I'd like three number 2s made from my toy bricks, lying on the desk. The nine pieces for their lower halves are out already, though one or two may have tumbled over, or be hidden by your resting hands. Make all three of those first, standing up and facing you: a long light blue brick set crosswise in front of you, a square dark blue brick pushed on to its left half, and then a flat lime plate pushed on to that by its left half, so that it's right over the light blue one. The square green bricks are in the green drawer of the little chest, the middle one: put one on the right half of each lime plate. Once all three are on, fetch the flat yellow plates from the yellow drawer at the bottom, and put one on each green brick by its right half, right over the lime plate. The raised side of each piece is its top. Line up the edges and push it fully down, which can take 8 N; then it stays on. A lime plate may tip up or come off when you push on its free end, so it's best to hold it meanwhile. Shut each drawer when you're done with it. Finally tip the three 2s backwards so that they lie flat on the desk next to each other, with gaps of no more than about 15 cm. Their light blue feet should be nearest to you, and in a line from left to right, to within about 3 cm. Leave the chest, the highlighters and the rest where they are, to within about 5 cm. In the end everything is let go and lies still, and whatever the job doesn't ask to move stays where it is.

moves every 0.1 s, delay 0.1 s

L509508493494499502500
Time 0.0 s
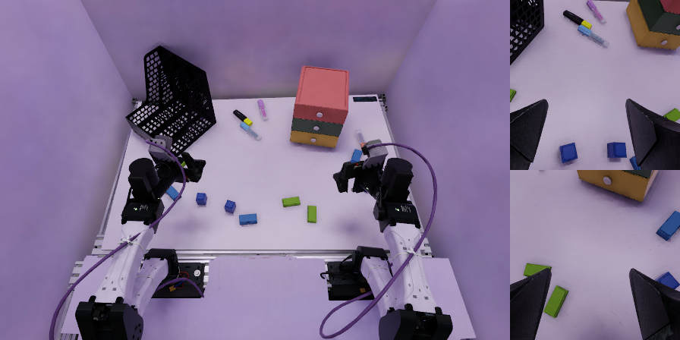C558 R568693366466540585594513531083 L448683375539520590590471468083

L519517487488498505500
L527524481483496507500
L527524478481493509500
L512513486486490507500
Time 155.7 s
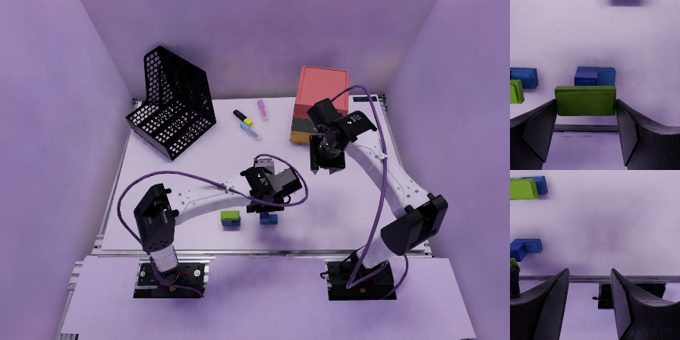C558 R547687363500595532600500500043 L504712346501588547600497505061

L512499500505505500490
L510498502505504499490
L507499504505503499490
L505500506505502498490
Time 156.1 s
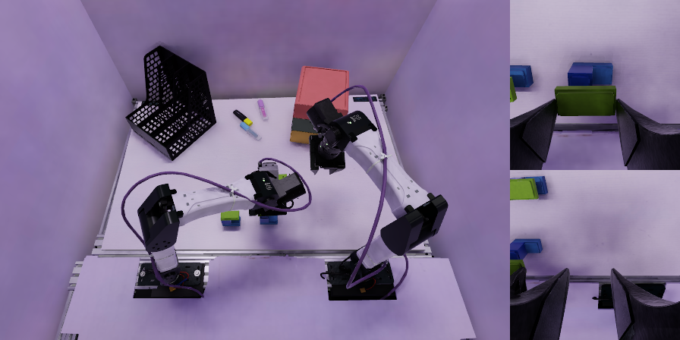C558 R547687363500595532600500500043 L505714344501588547600498502061

L504502506505502498490
L503505505504502499490
L501505504504502500490
L501502505504502500490
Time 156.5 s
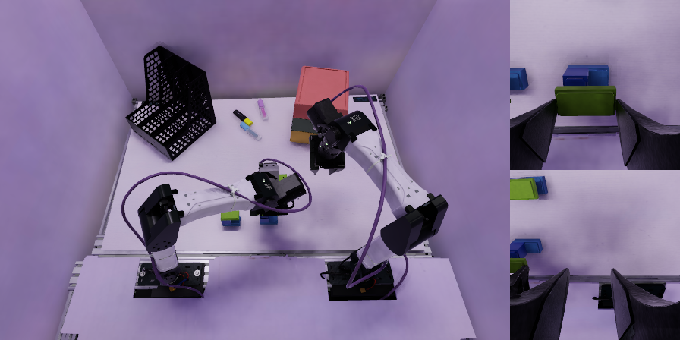C558 R547687363500595532600500500043 L507715345503588548600496502061

L500501504504502500490
L500501504504502501490
L499501504504502501490
L499500504504502501490
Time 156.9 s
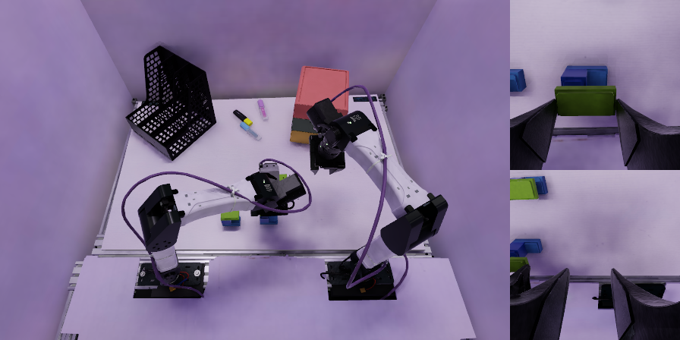C558 R547687363500595532600500500043 L507715345503587548600495502061

L499500503503502501490
L499498502502502501490
L500497501
L500497501
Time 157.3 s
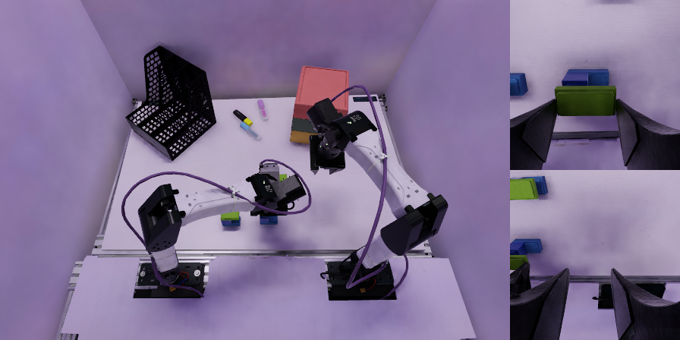C558 R547687363500595532600500500043 L507716346503586550600497500061

L500498500
L500498500
L501498500
hold
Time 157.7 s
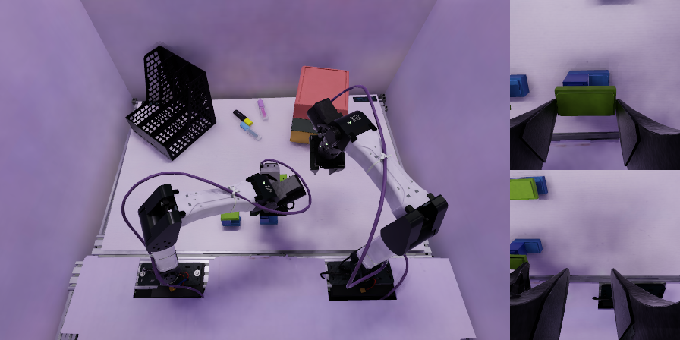C558 R547687363500595532600500500043 L507716346503586551600497499061

hold
hold
L501498500
hold
hold
hold
L501498500
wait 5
L501501499
L501504499
L501507498500500501490
L501509498
L501512497499500502490
L501515498
L500514498
L500514499
L500514498
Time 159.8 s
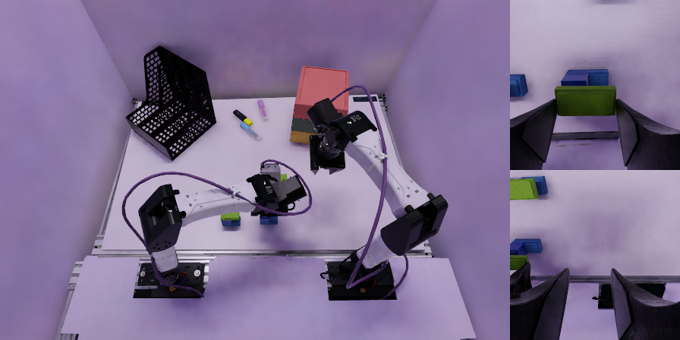C558 R547687363500595532600500500043 L507716346503586551600497499061

L500513499
L499514498
L499513499
L499512499
L498509498
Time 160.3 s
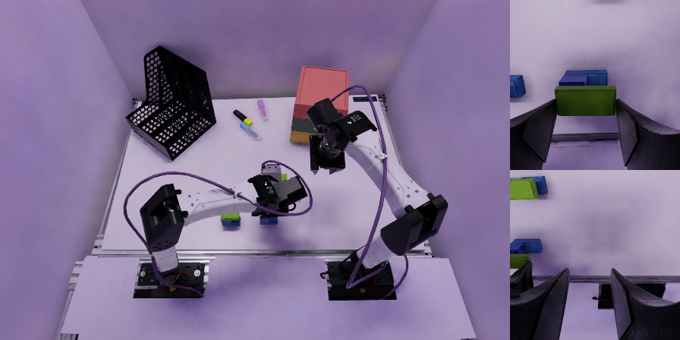C558 R547687363500595532600500500043 L507717346503586551600498499061

L498506499
L498502499
hold
hold
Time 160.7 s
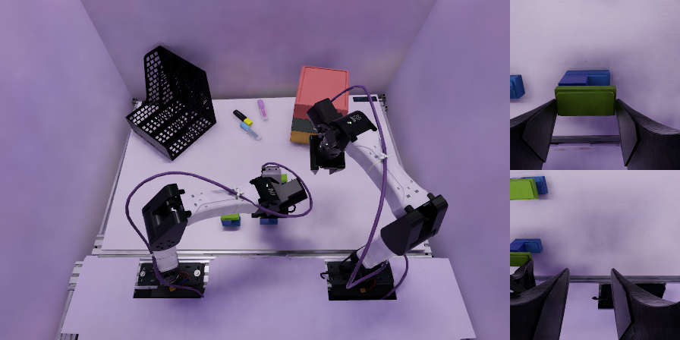C558 R547687363500595532600500500043 L507719345501587550600499499061

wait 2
L499501500
L499504500500501501490
L499505500499501502490
L500506500
L500505500
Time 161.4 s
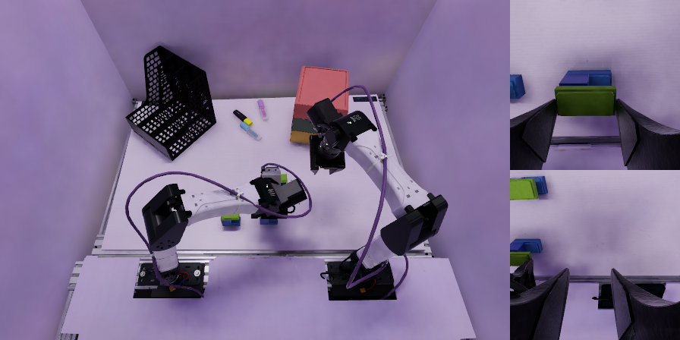C558 R547687363500595532600500500043 L507720345501587550600499499061

L500504501
L500502500
L500502500
L500507497498500502490
L500512495496501502490
L501519491493501502490
L503526487491501502490
L501525487491501503490
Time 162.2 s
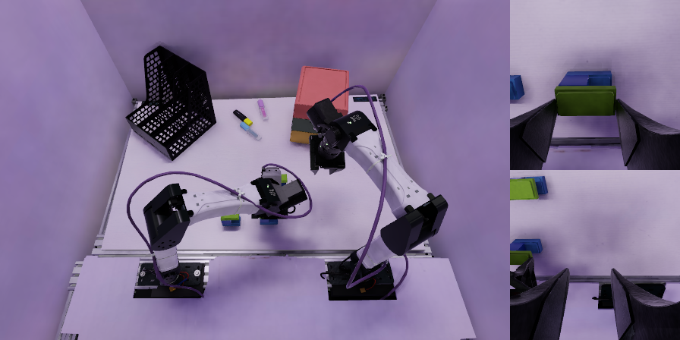C558 R547687363500595532600500500043 L507721345500587549600500499061

L498523487491501503490
L492524487491501506490
L486525486491501509490
L493511494496500505490
L499497501501500501490
L500497501
L499498500
L499498500
L499498500
L499498500
L499498500
hold
L499498500
hold
L500498501
L501498501
L501498501
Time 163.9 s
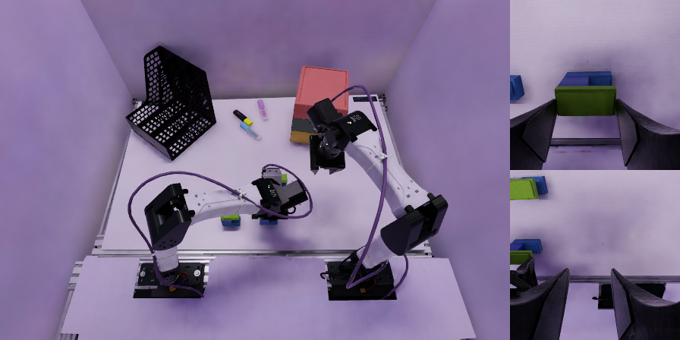C558 R547687363500595532600500500043 L507722345500587549600501499061

hold
hold
hold
hold
L501499501
L501499501
L501499501
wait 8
R500505513507501499500 L501499500500500499514
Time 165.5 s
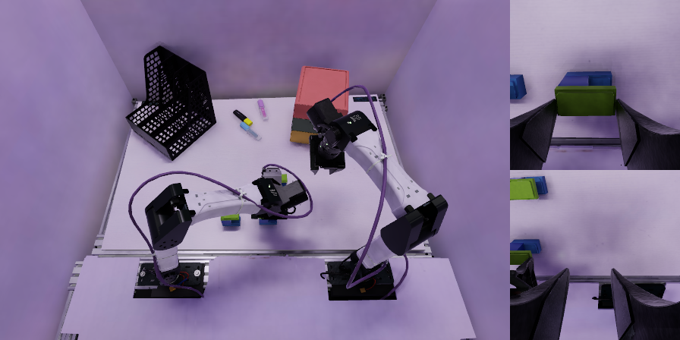C558 R547687363500595532600500500043 L506722345499587549600502499061

R501510526514503498500 L501499500500500499514
R503515540522504498500 L501499500500500499512
R503513549527505498500
R501504543524504499500
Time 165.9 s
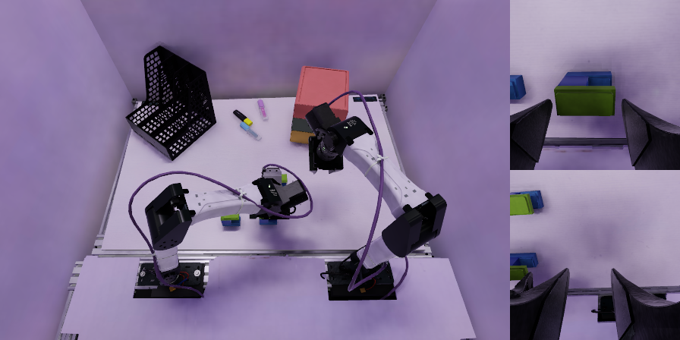C558 R548693368503592539600497498043 L507722345499587549600502499074

R500500548527504499500 L500495500
R501501552529504499500 L500491500
R502501542524503499500 L500490500
R502501545526504499500 L499486499
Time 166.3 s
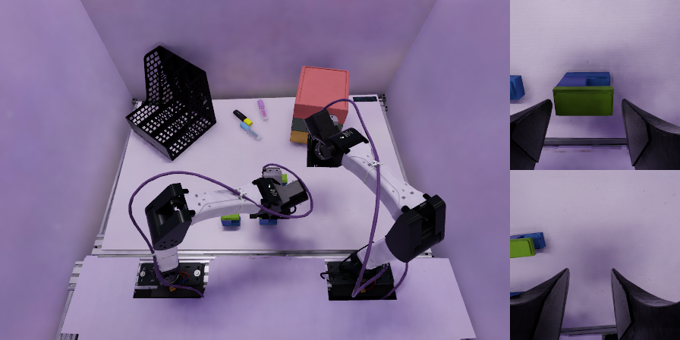C558 R549698378506583556600496494043 L507721345500587550600501499074

R502497551529505499500 L497483498
R503497543525504499500 L495486498
R504497547526505498500 L492478500
R503495552529505499500 L488473502
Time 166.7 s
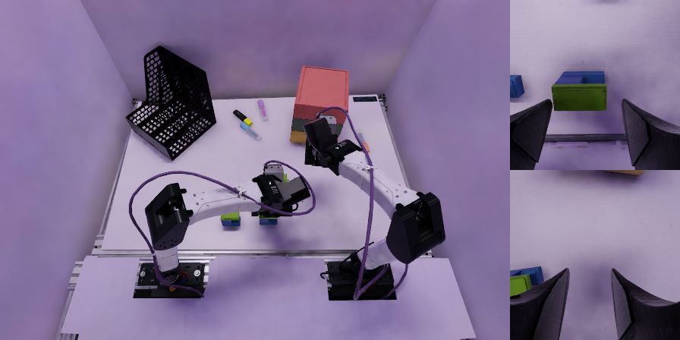C558 R549702387509571569600496491043 L508717346501587550600500499074

R503496544524504499500 L488474502
R503500543523504498500 L478475510
R502499544523504498500 L466480518
R502500543524504498500 L461483521
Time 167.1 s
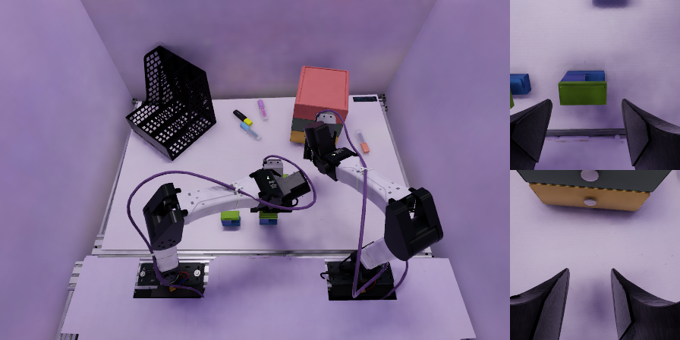C558 R550704397512557582599497487043 L507711348501586551600499500074

R504503542523505498500 L457487522497502503500
R504500541523505498500 L460493517496503503500
R503495537522505499500 L466499512495505503500
R503493531518504500500 L471500509495505502500
